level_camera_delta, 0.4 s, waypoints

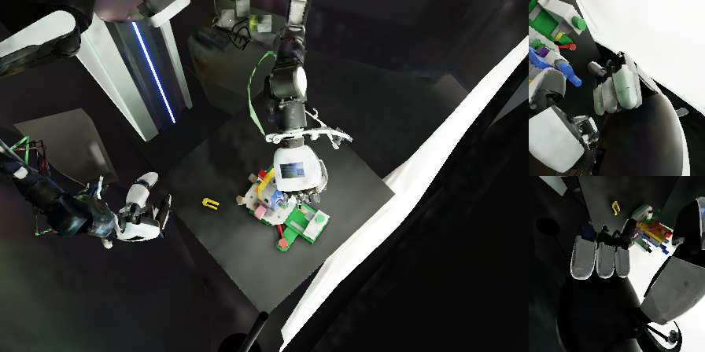R -246 1067 269, 72 14 69, -30 -83 48, 55, tips 35 114 71, 39 35 78, 22 74 5, 36 74 -9, 47 74 -25. L 84 999 269, -23 97 -11, 19 -6 -98, 36, tips 43 -104 76, 42 -40 78, 28 -73 16, 41 -70 3, 56 -67 -11. Camera 1244, 0 96 27, 100 0 0

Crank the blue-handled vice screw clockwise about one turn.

R500500500500500500505t500499500i500500500 L459487491510524449498t500500500i500499500
